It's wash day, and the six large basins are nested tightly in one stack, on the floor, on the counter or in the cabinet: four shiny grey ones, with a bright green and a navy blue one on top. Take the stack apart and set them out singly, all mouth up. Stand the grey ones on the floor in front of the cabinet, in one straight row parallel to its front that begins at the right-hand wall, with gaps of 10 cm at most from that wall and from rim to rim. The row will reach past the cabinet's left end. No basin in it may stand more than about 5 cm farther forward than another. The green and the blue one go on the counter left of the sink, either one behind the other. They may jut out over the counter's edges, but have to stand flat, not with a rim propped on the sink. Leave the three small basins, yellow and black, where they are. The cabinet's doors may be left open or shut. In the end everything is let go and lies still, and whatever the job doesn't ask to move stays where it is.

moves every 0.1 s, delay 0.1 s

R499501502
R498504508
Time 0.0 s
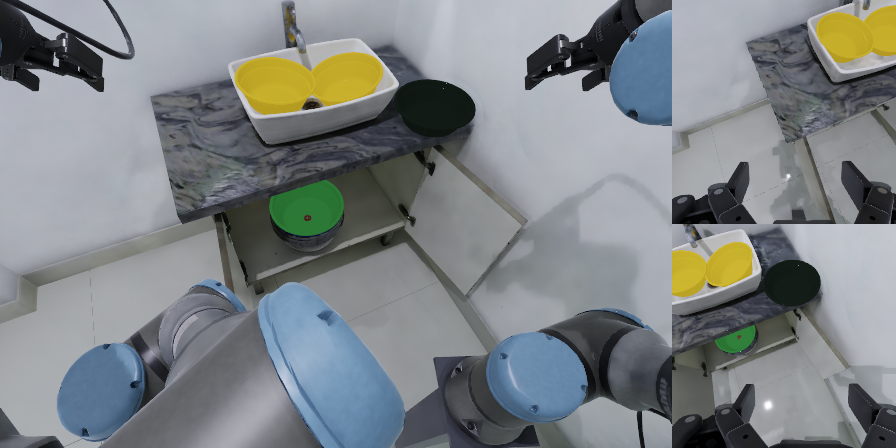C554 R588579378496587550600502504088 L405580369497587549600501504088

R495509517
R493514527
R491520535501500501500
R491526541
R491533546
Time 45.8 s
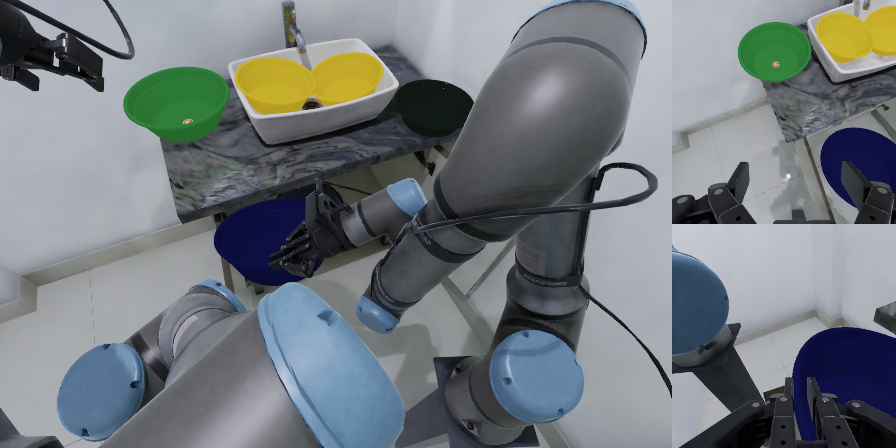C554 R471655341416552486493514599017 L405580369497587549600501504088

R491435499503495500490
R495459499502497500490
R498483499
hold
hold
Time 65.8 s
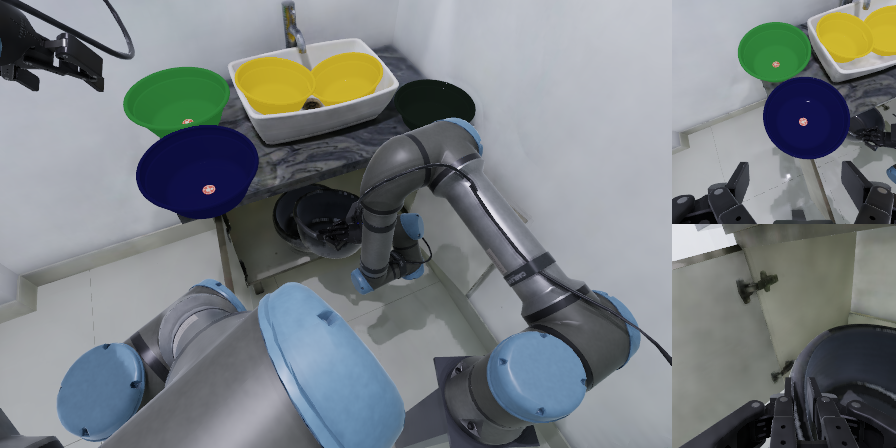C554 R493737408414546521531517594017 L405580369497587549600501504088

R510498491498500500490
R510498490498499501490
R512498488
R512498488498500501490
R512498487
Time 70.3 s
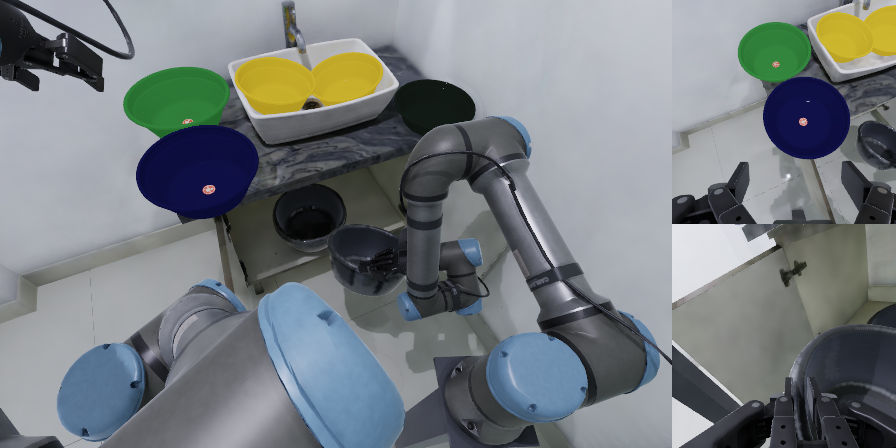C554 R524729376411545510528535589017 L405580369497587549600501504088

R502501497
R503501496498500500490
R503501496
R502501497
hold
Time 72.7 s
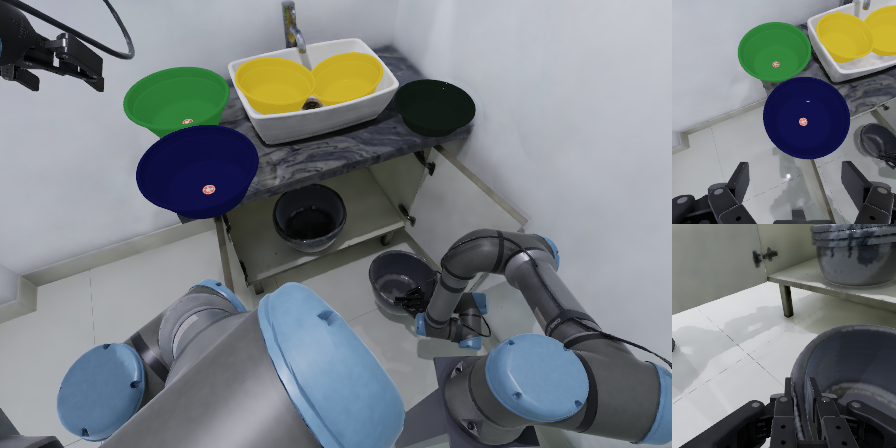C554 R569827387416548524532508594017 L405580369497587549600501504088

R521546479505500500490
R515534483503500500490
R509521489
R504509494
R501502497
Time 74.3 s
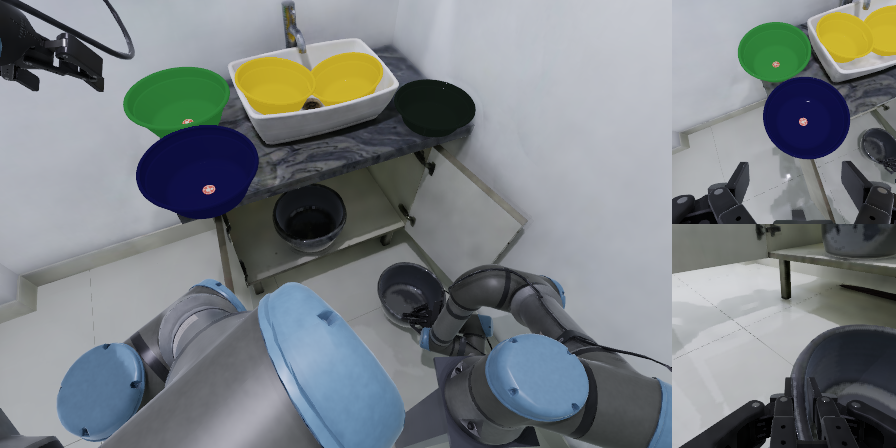C554 R577844382417547529532499595017 L405580369497587549600501504088

R508513502504500498490
R507513502504500499490
R505512502504500499490
R503509501503500499490
R502509500503500499490
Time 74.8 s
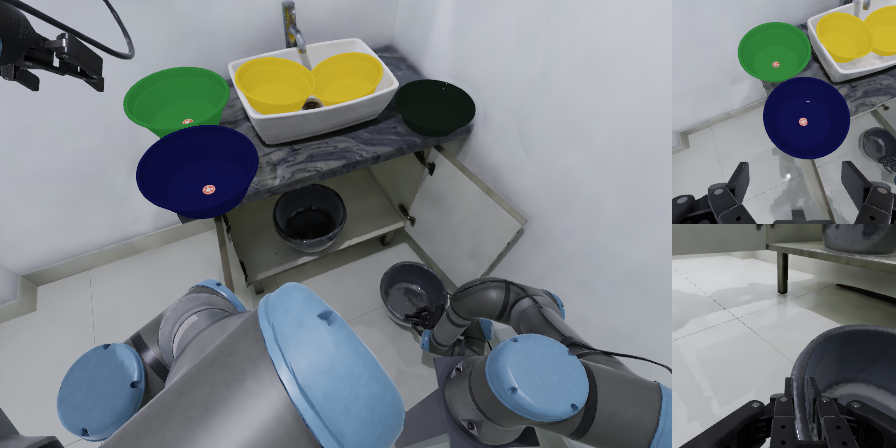C554 R580849383418547531532492595017 L405580369497587549600501504088

R502509500503500499490
R502509500504500499490
R501509501504500499490
R502509501504500499490
R501509500503500499490
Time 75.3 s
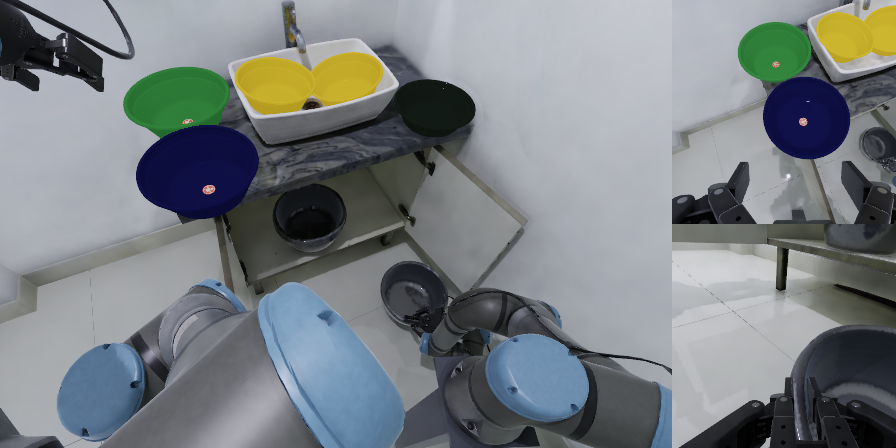C554 R581853383418546534532486594017 L405580369497587549600501504088

R501506499
R500503500
R500501500500500500532
R500501500500500500532
R500500499500500500532
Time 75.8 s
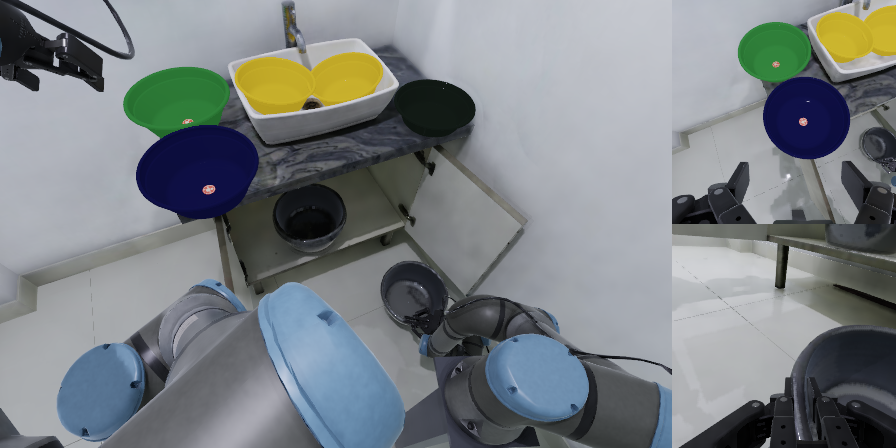C554 R581854383419546535531485594027 L405580369497587549600501504088

R500499500500500500522
R506487497500500500509
R512475497
R505458506500501501500
R495450517500501503500
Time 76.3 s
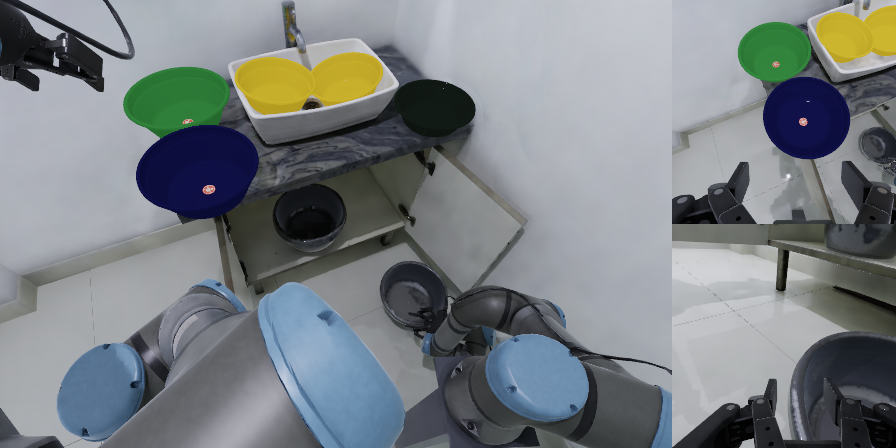C554 R583847382418546535532485594049 L405580369497587549600501504088

R479447528500501505500
R473450533500501506500
R467453537500501507500
R468454537500502507500
R467454537500501507500
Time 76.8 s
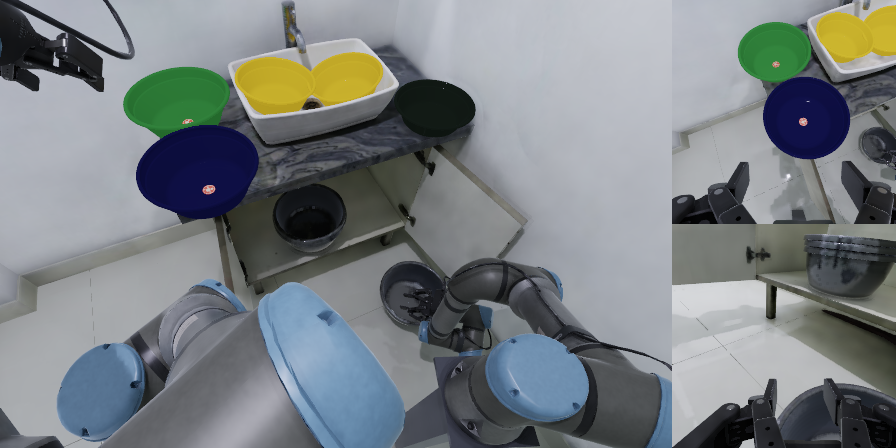C554 R571824396415538537535489593049 L405580369497587549600501504088

R467453537500501506500
R468453537499501507500
R468453536499502507500
R468454536500502507500
R467453537500501506500
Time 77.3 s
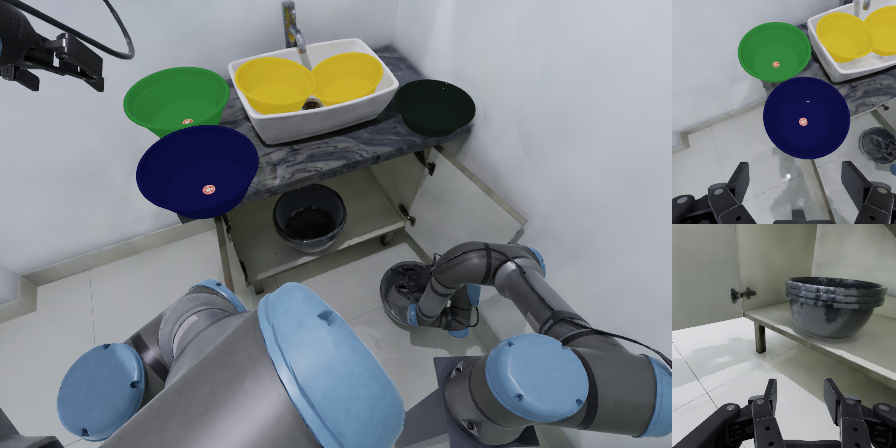C554 R556803412412529538538494592049 L405580369497587549600501504088

R467453537500501506500
R467453538500501506500
R468453537500502507500
R468453538500502507500
R467453537500502507500
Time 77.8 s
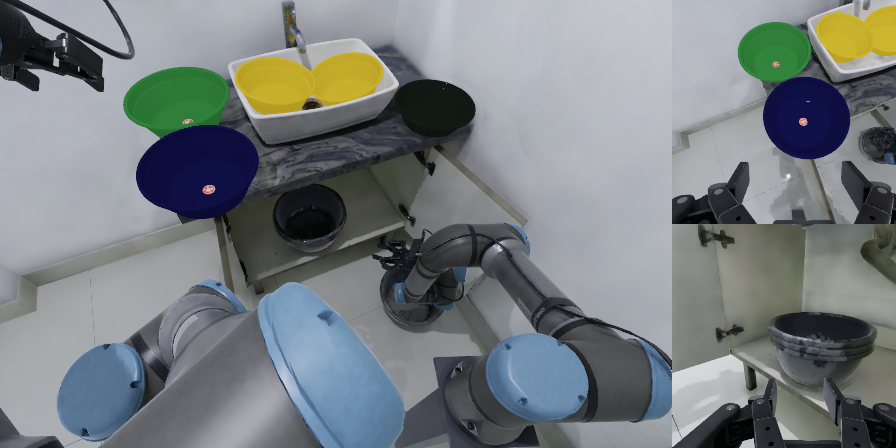C554 R541782429411520540541498591049 L405580369497587549600501504088

R467453537500501506500
R479469524500501504500
R491486511
hold
hold
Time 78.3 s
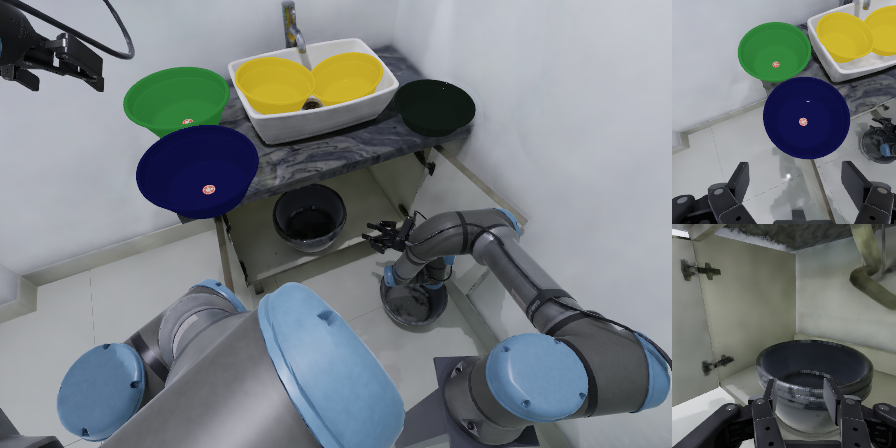C554 R533770438410515541542501591049 L405580369497587549600501504088

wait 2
R492502504500499499500
R468506513498499495500
R436513522497498490500
R406519524497497485500
R388525519498494481500
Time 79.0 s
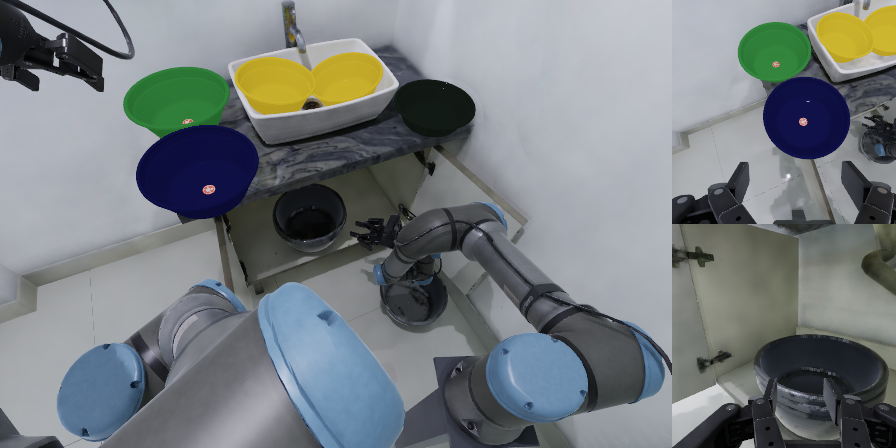C554 R514775444411526539540499592049 L405580369497587549600501504088

R382528507499493478500
R390526495500492478500
R411521487501493481500
R443513488501495487500
R475505495501497494500
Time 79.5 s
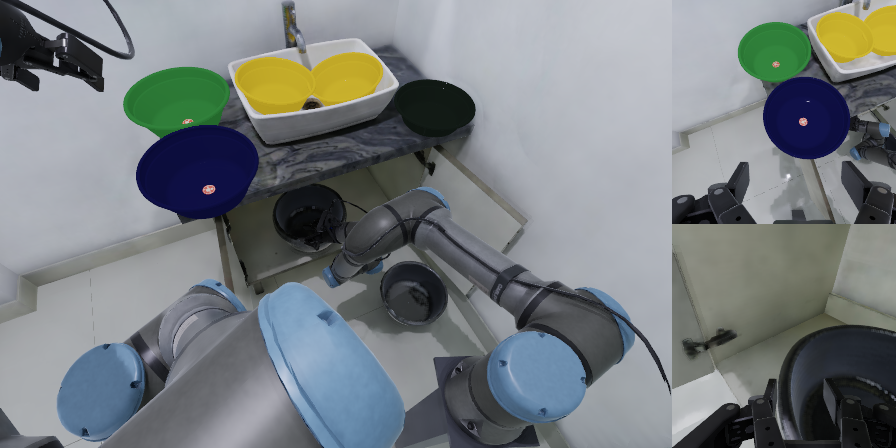C554 R469787441420552529528489595049 L405580369497587549600501504088

R494500500
R499498502
hold
hold
R500502501500500500487
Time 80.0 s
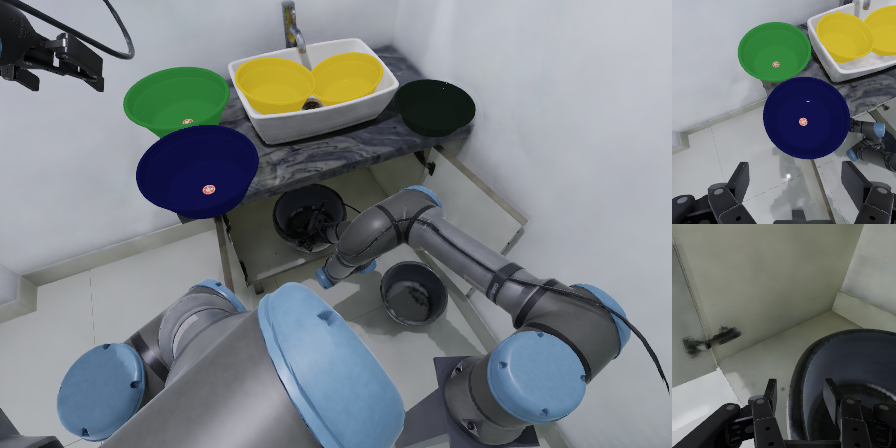C554 R467787441420553529527488596049 L405580369497587549600501504088

R500505501500500500487
R500509501500500500488
R501510500
R501510500
R501510500
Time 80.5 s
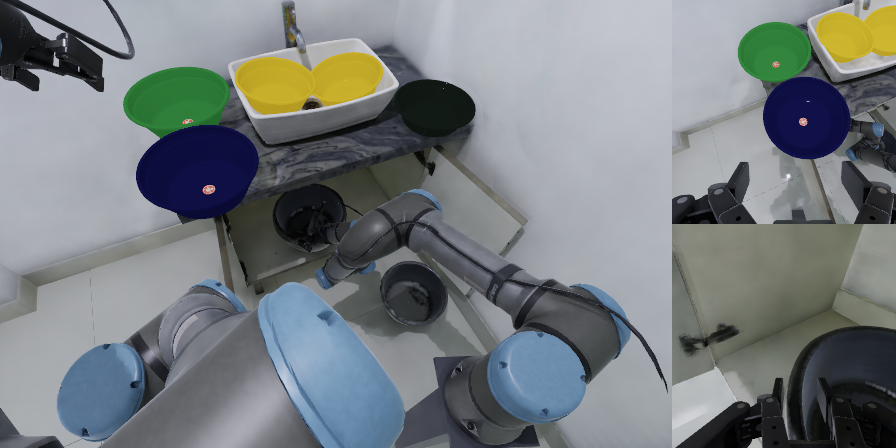C554 R467790442420553529527488596036 L405580369497587549600501504088

R501510500
R501510500
R501506500500499500465
R501504499500499500465
R501501499500500500465
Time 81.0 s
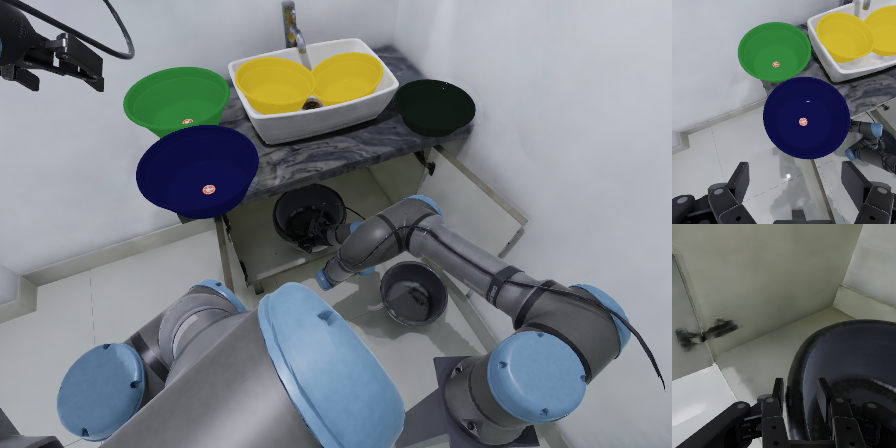C554 R467792443420553528526488596020 L405580369497587549600501504088

R500502499500500500481
R500502499500500500484
R500502499499500500484
R501502498499500500484
R501502498
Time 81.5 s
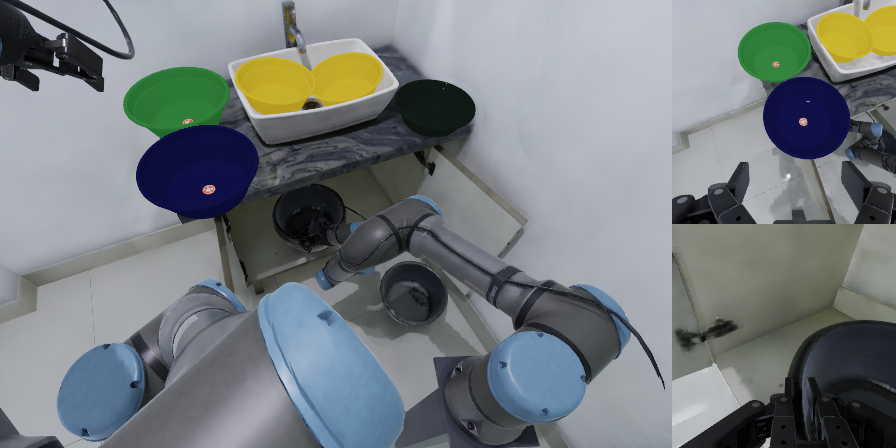C554 R467792443420553529526488596017 L405580369497587549600501504088

R501501498
R501502499
R501501499
R501497500
R501493500498500500490
R501489502
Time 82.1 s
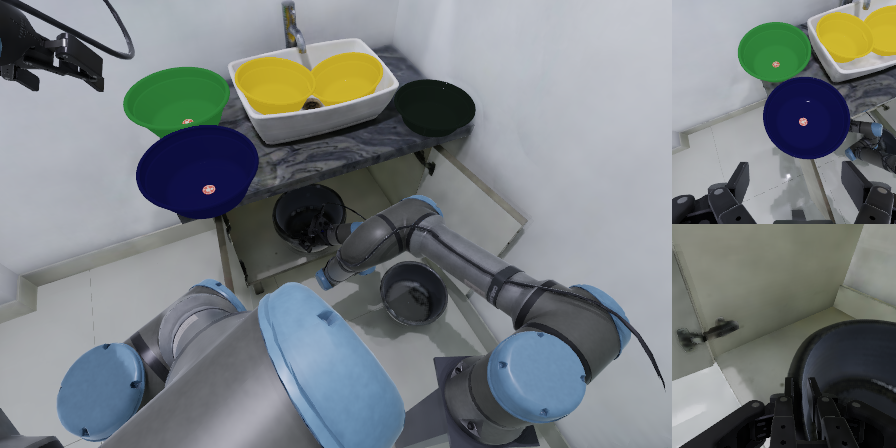C554 R467792442420553528526489596017 L405580369497587549600501504088

R500487503498500501490
R500482504498500501490
R501477505496500502490
R501474506496500502490
R501475505496500502490
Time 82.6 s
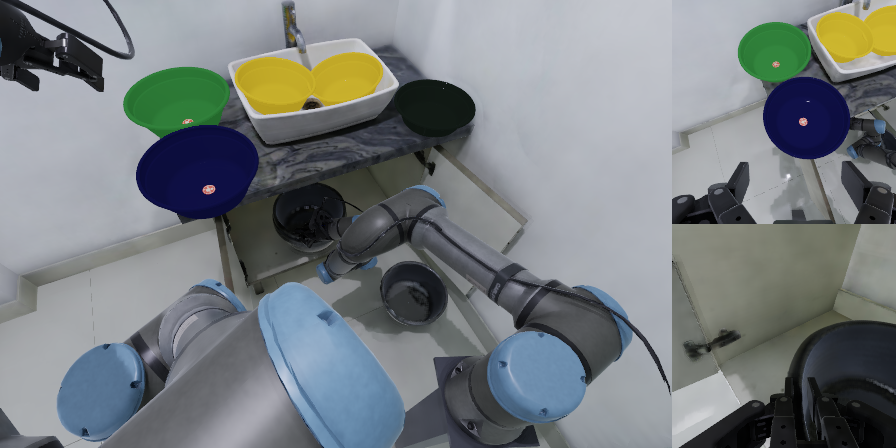C554 R468784444419553525526494596017 L405580369497587549600501504088

R500475505496500501490
R501475505496500501490
R501483504
R500492502
hold
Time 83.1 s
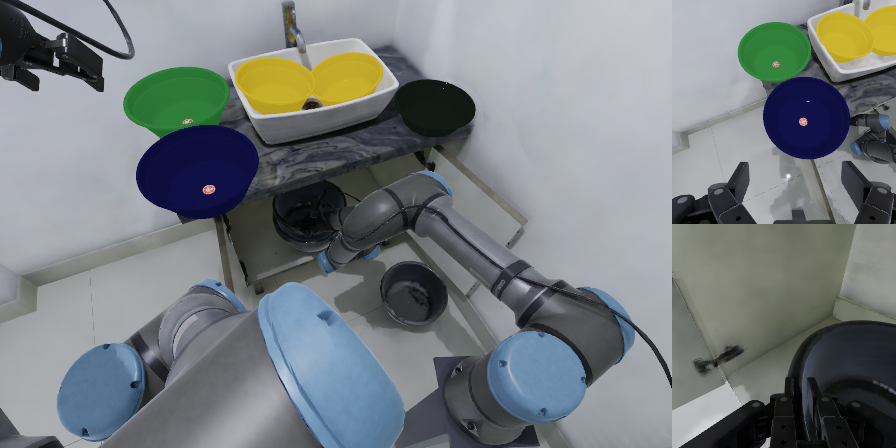C554 R468776445418553523526499597017 L405580369497587549600501504088

hold
R498487497500502503490
R497475493500504506490
R496465491500505507490
R496465491500504507490
R497465490499504507490
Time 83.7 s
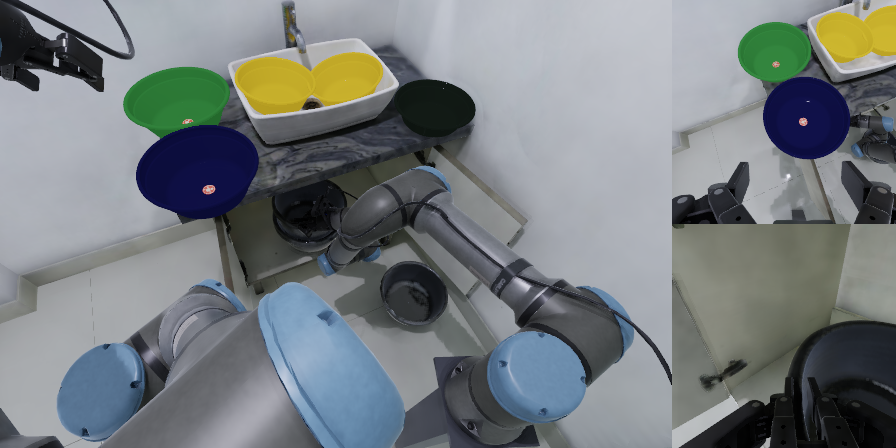C554 R467766443416547527531501595017 L405580369497587549600501504088

R498466489499504507490
R507466483496502506490
R515466478493500505490
R522467473490499504490
R523467474490499504490
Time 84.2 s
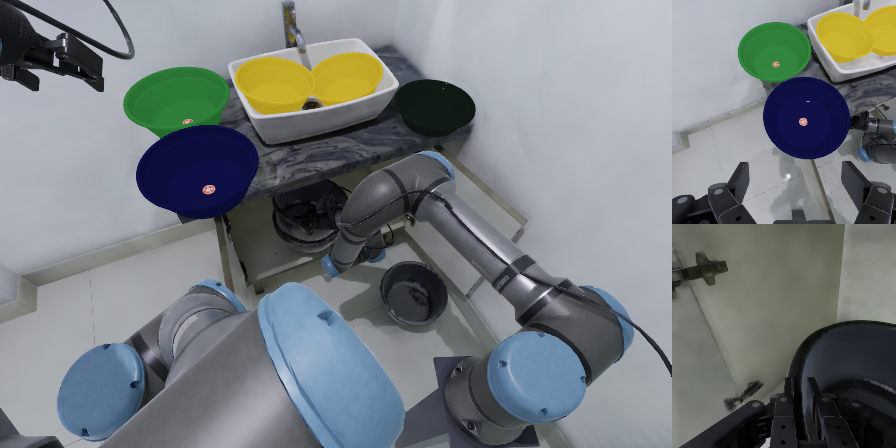C554 R471751434413542525533512594017 L405580369497587549600501504088

R523468473491499504490
R523468474491498504490
R523468473491498503490
R524467474490498503490
R524468473490499504490
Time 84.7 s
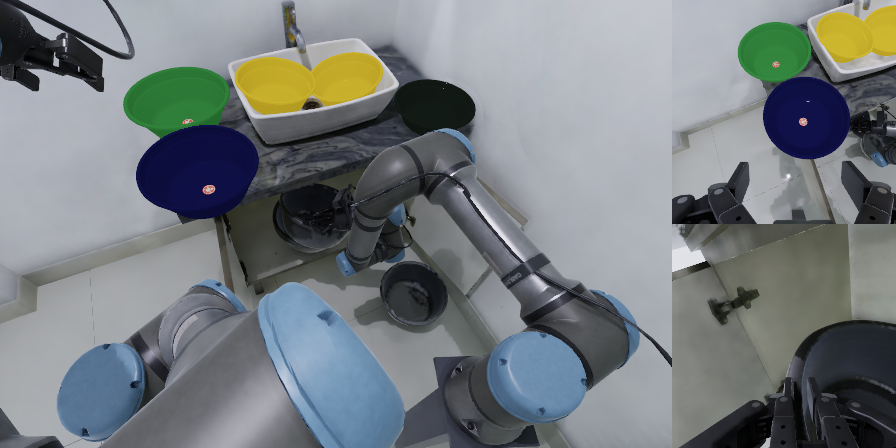C554 R482737421410541516530528591017 L405580369497587549600501504088

R524468473490499504490
R515479483494499503490
R506490493
hold
hold
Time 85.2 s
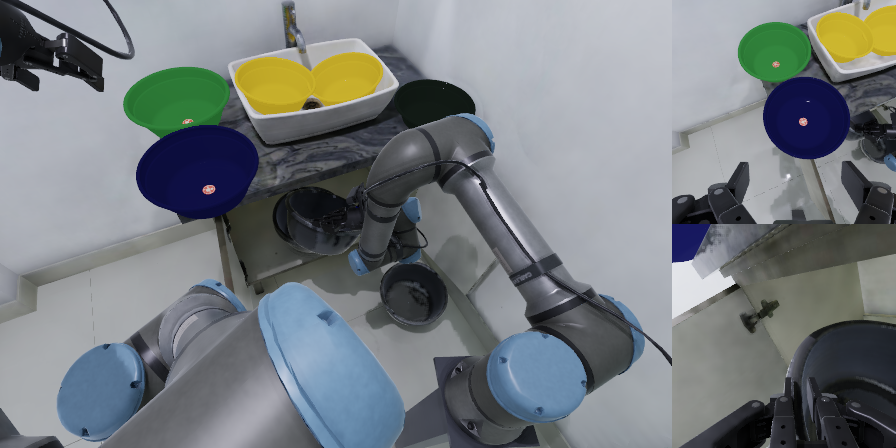C554 R488729415408538512527537589017 L405580369497587549600501504088

hold
R501502498500500499490
R503504495500498498490
R507508489500496496490
R510510483501493495490
R515512477501491494490
R518513472500489493490
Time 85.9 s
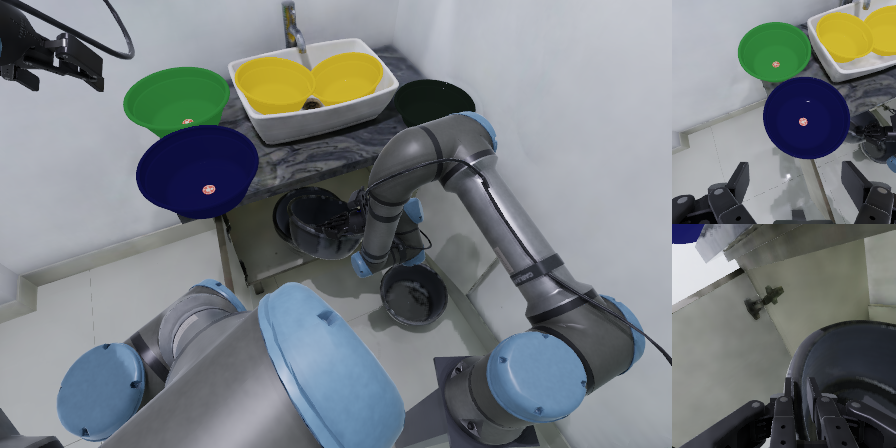C554 R492733409410544505523535591017 L405580369497587549600501504088

R521513466500487494490
R522512461499486495490
R524510457499485496490
R524506454498485497490
R524503452499485499490
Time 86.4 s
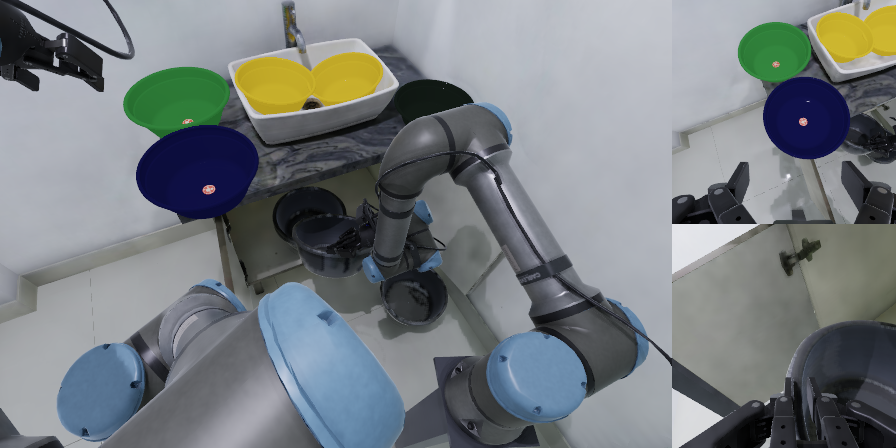C554 R503739390416551485505536593017 L405580369497587549600501504088

R523500452498487501490
R522497454498488502490
R520495458497489503490
R517493463498491504490
R514493469498493504490
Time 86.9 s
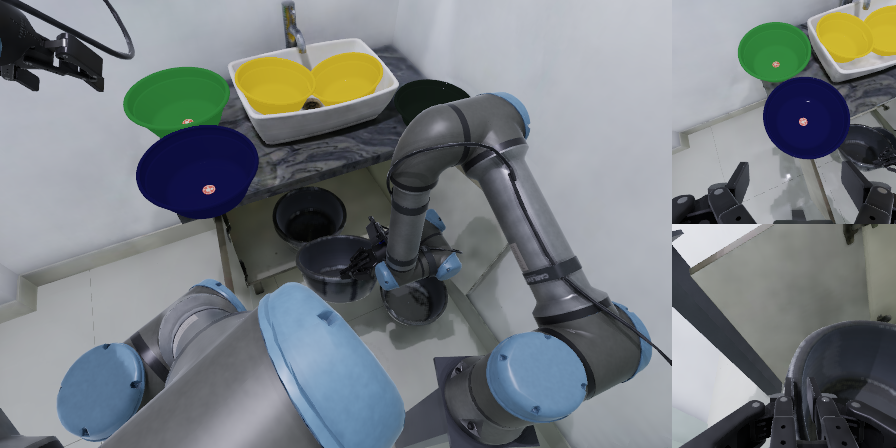C554 R513738370419548467486539591017 L405580369497587549600501504088

R510494476499495503490
R506495486499497502490
R503497494
R501498499
hold
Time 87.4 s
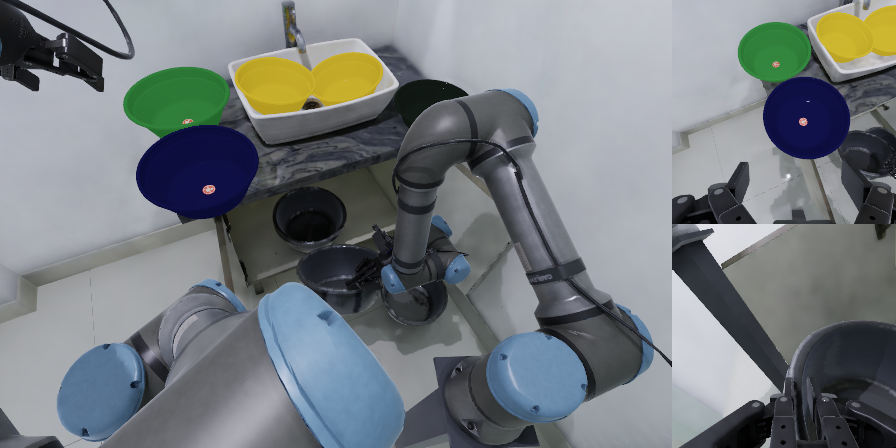C554 R515737363419545463481540590017 L405580369497587549600501504088

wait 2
R498504502501499500490
R492518505502498500490
R484539509504496500490
R476561509506494501490
R471579507508493501490
R468594501509491502490
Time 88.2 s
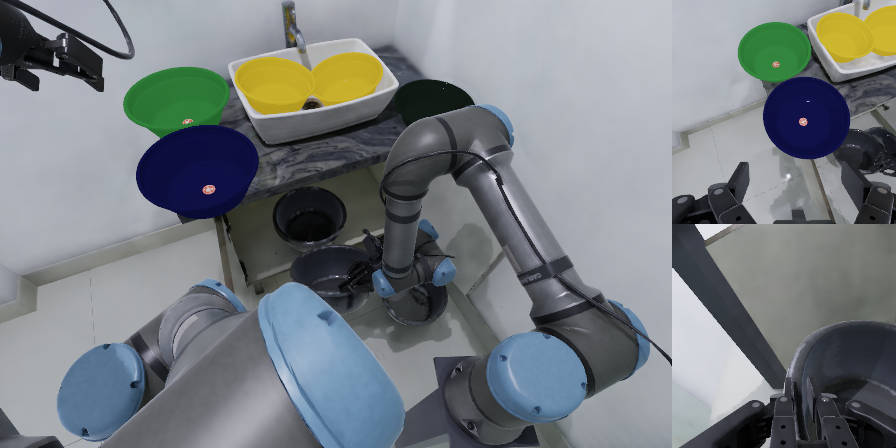C554 R508756367421547461474533591017 L405580369497587549600501504088

R468605492510491502490
R471611480511490503490
R477612468511490503490
R484608459510490504490
R492601452510490504490
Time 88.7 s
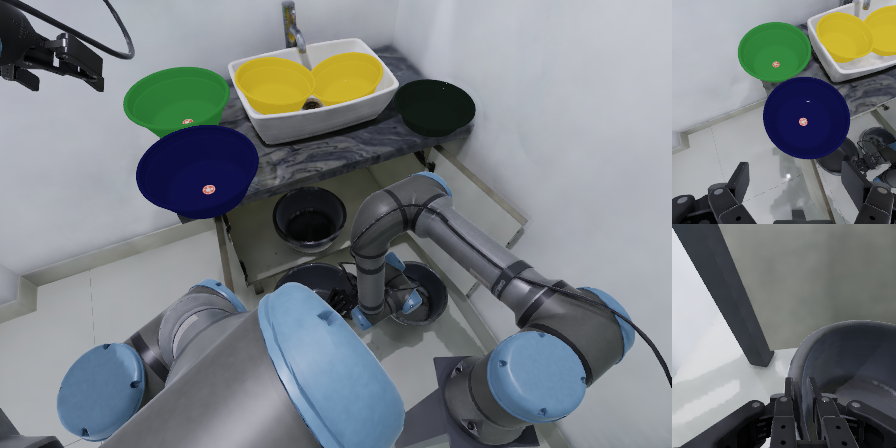C554 R495805358425550457459516590017 L405580369497587549600501504088

R500590447509491504490
R506577448508492503490
R510561453507494503490
R510544463505495502490
R508526476503497501490
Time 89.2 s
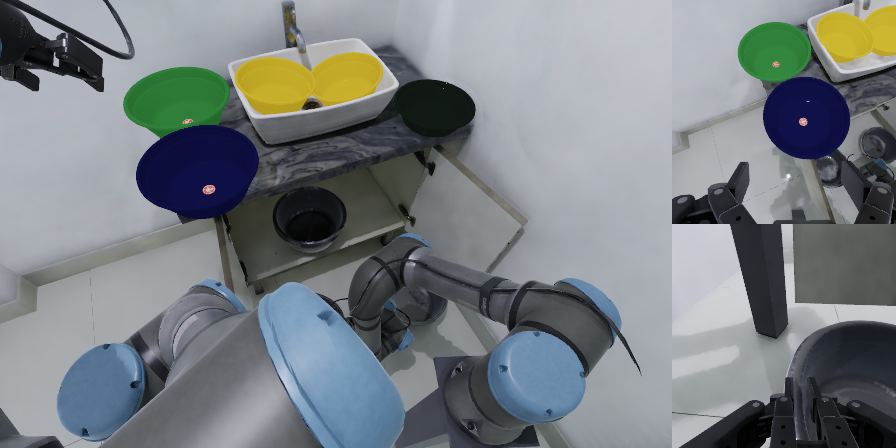C554 R497838336427551455448502586017 L405580369497587549600501504088

R504512489
R502504497
hold
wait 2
R491503498500497500490
R468507493501490501490
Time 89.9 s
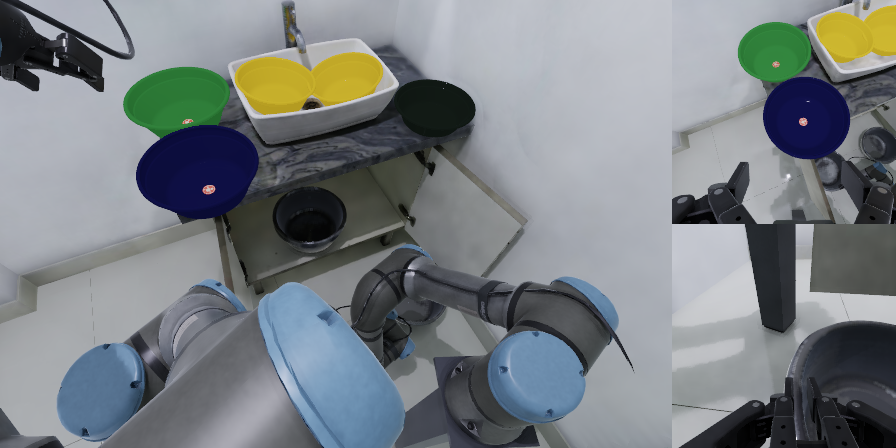C554 R497841334428551454447501585017 L405580369497587549600501504088

R439510483502482502490
R421509473502477502490
R423506467502477501490
R445502472501483501490
R473500486501492501490
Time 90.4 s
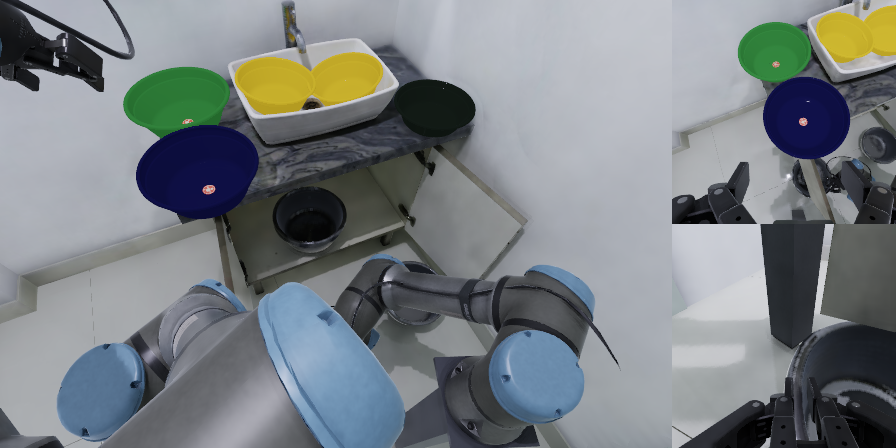C554 R468844323444552435423498564017 L405580369497587549600501504088

R493499497
hold
hold
hold
hold
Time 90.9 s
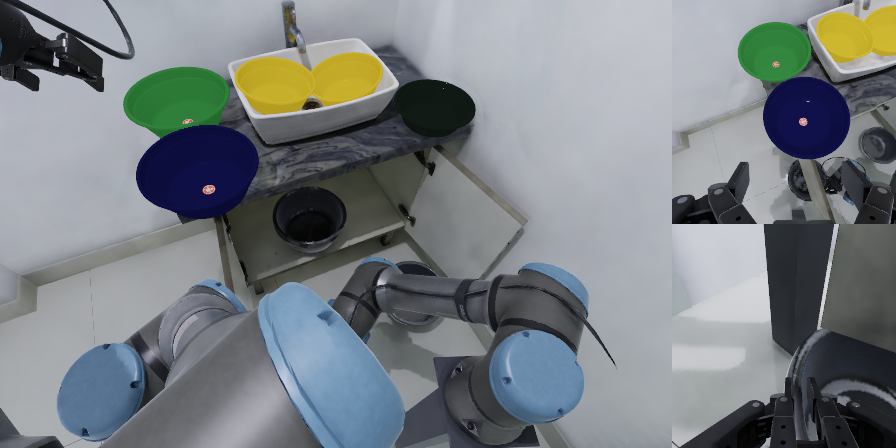C554 R466844322445551434422497563017 L405580369497587549600501504088

R500505500501500501490
R500510500502500502490
R500514499502500503490
R501514499502500503490
R501512498502500503490
R501511499502500503490
